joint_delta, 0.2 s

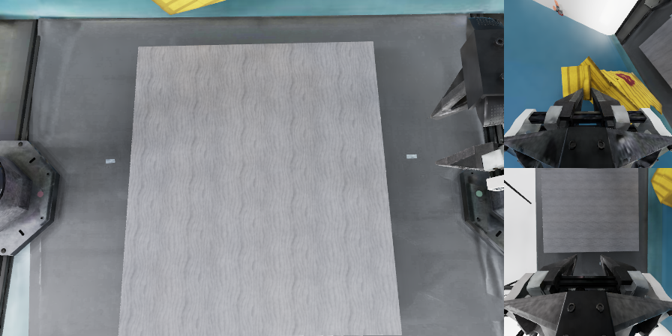R joints -4 -38 27 3 72 -4, 7 -214 300, 0 50 -87, 100 0 0, 51. L joints 47 -12 -16 -24 52 94, 280 113 517, 43 -83 -35, -43 16 -89, 13. Camera -176 -11 790, 29 3 -96, 1 -100 -2

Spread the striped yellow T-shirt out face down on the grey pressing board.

R500500500500500500499 L477443603502457493487
